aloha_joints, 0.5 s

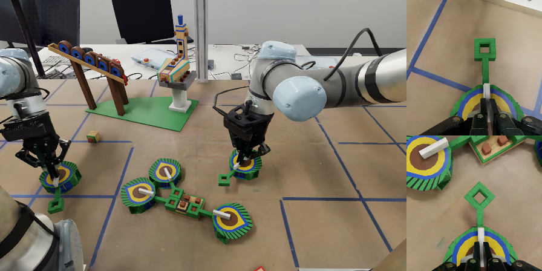R joints 99 -87 125 -125 -80 236, 380 -131 95, -9 16 -98, 73 68 4, 6. L joints -65 -91 -125 -77 93 184, 332 393 86, -38 -14 -91, -35 94 0, 7. Camera -67 -31 587, 74 2 -67, 2 -100 -1
[-1.141, -1.594, -2.185, -1.341, 1.622, 3.208, 0.07, 1.733, -1.520, 2.187, -2.173, -1.402, 4.120, 0.07]

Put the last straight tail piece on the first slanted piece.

[-1.141, -1.594, -2.185, -1.341, 1.622, 3.208, 0.00, 1.857, -1.580, 2.265, -2.233, -1.325, 4.502, 0.00]
